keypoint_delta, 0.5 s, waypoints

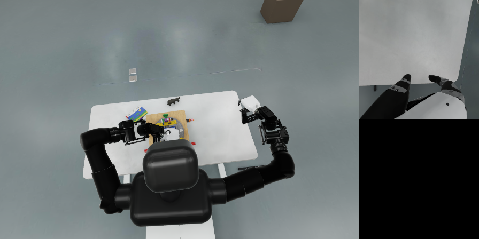R 362 978 628, -25 93 26, -23 -32 92, 30, tips -3 141 199, -2 174 211, -20 118 166, -41 123 160, -62 131 156. L -64 1027 402, -10 99 -10, 99 11 12, 21, tips 13 122 200, 14 163 215, 27 115 170, 49 119 164, 70 124 158. Camera 1151, -1 87 49, 100 1 0

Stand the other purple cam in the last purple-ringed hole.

R500500500499499504501501496t500501500i500500500m500500500 L498523507503500500492498499t500500500r500500500
